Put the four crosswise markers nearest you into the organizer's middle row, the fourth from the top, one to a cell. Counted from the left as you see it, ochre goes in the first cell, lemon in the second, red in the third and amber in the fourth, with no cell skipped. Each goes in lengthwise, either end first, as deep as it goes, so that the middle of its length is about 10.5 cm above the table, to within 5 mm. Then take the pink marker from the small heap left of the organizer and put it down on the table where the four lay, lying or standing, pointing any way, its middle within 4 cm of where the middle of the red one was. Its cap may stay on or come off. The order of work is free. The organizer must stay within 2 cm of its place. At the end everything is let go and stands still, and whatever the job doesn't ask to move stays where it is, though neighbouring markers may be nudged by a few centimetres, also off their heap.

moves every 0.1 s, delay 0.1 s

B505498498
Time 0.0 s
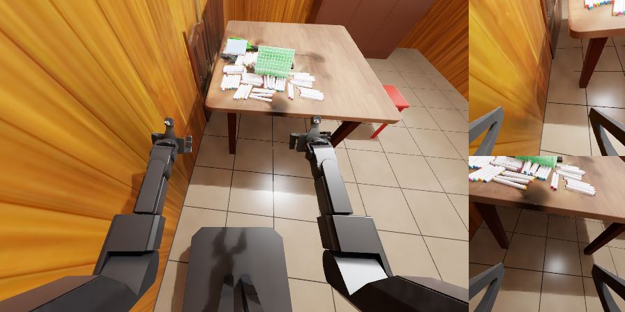C560 R574627350511551585599485496099e578606232 L436631349490554583599517501100e430606232

B509496499
B514495500
B517493500
B519493500
B519492500
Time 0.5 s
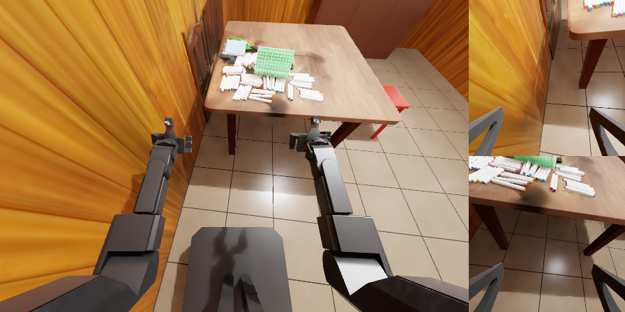C561 R578627348510551586599485497099e582607230 L439631346489554583598517502100e435606229

B519492500
B519492500
B519492500
B519492500
B519492500
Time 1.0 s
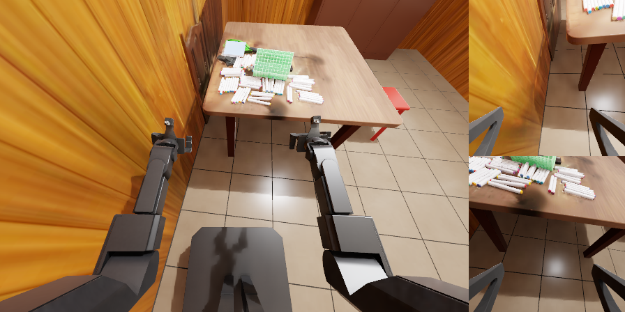C560 R575625352511551585599485496099e579604234 L437629351489554583598517502100e432604234

B519492500
B519492500
B519492500
B519492500
B519492500
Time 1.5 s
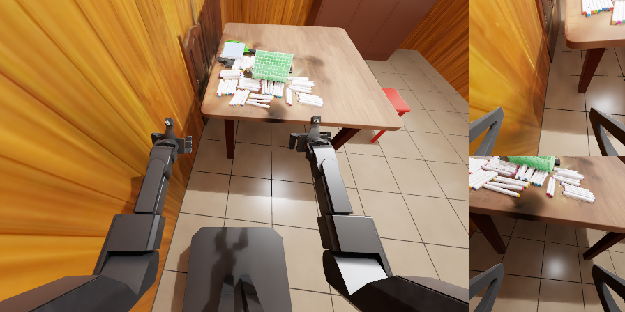C560 R576628350512551585599485495099e577607232 L437632351490554584599517500100e430607234

B519492500
B519492500
B519492500
B519492500
B519492500
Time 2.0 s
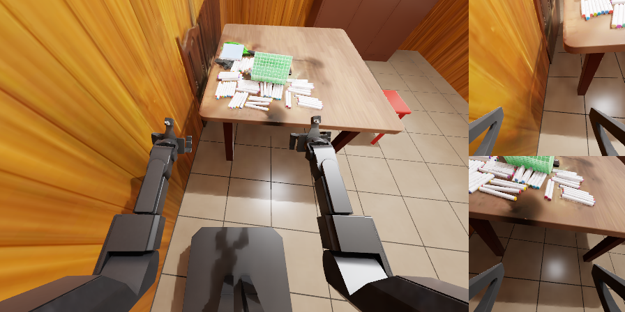C560 R578632353511551585599485496099e581611235 L439636352490554584598517501100e434610235

B519492500
B519492500
B519492500
B519492499
B519492500
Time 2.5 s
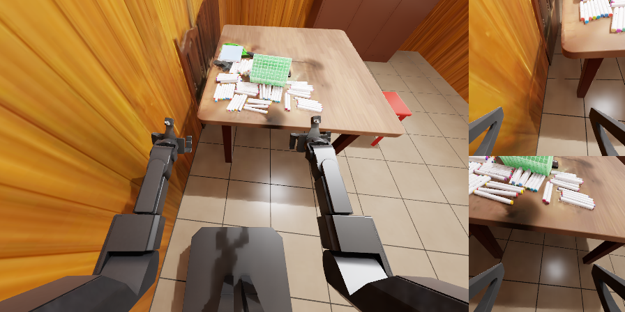C560 R577627352511551585599485496099e580606234 L438631351490554584598517501100e433606234

B519493500
B519492500
B519492500
B519492500
B519492500
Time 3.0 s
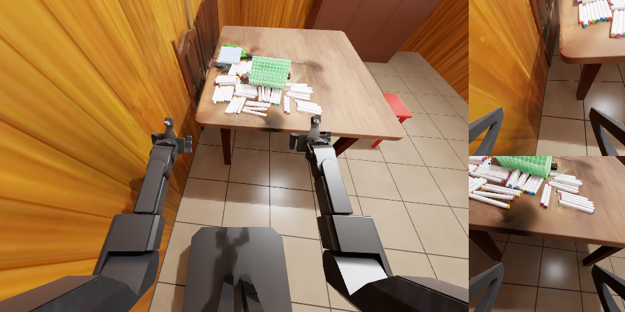C560 R577627350511551585599485496099e580606232 L438631349489554583598517501100e433606232

B519492500
B519492500
B519492500
B519492500
B519492500
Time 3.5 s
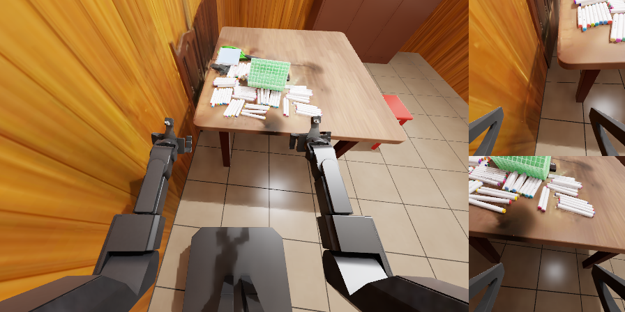C560 R576626350512551585599485495099e578605232 L438630351490554584599517500100e431605234

B519492500
B519492500
B519492500
B519492500
B519493500
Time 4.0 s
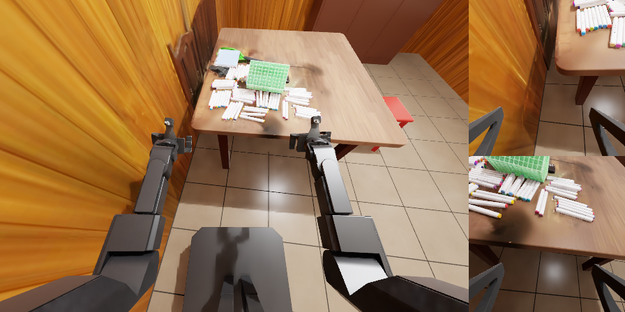C559 R575627352512551585599485496099e577606234 L436630352490554584599517501100e430605235

B519493500
B519492500
B519492500
B519492500
B519492500
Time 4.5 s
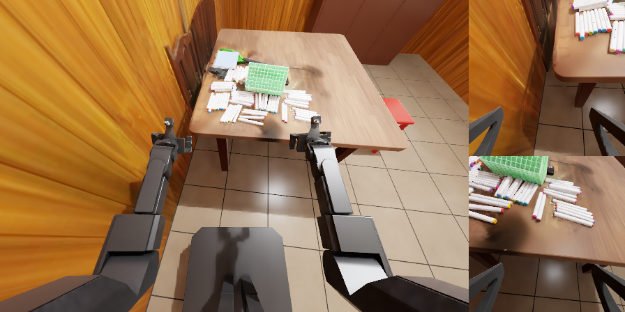C560 R578627349512551585599485495099e580606231 L439631349490554584599517500100e433606232

B519492500
B519492500
B519492500
B519492500
B519492500
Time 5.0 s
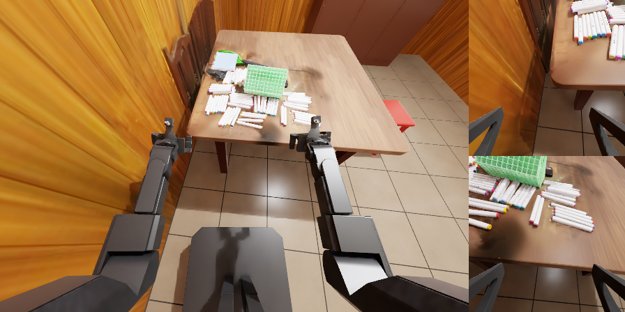C560 R580628348511551585599485496099e584607229 L442632347489554584598517501100e436607230

B518492500
B518492500
B519492500
B519492500
B519492500
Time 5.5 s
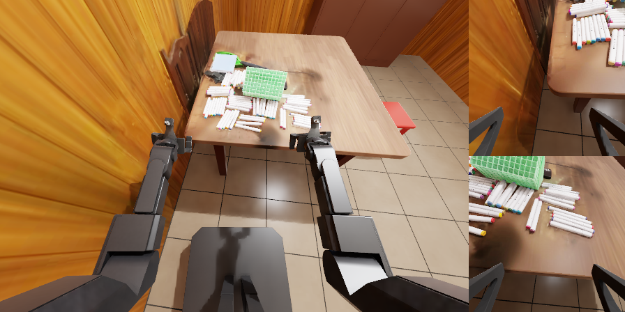C561 R576628350511551585599485496099e579607232 L438632350490554584599517501100e432607233

B519492500
B519492500
B519492500
B519492500
B519492500
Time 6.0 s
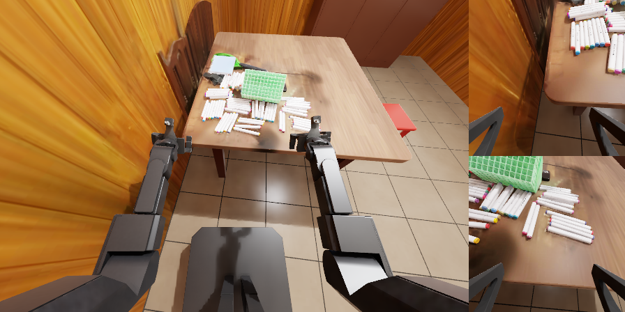C560 R576629354511551585599485496099e578608236 L437633354490554584599517501100e431608236

B519492500
B519492500
B519492500
B519492500
B519493500
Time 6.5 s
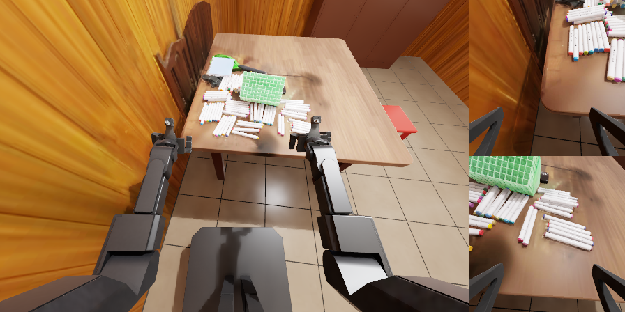C560 R573626349511551585599485496099e576606230 L434630348490554584598517501100e428605230

B519493500
B519493500
B519492500
B519492500
B519492500
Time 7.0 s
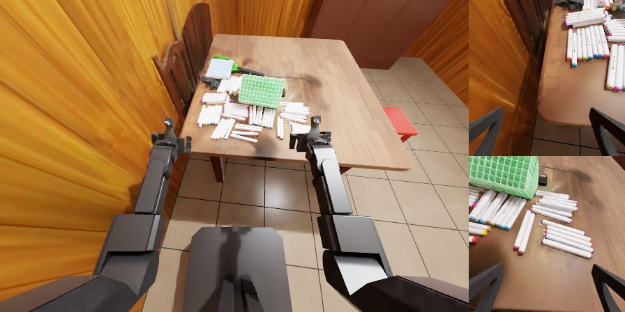C560 R575627352511551585599485496099e577606233 L436631351490554584599517501100e430606234

B519492500
B519492500
B519492500
B519492500
B519492500
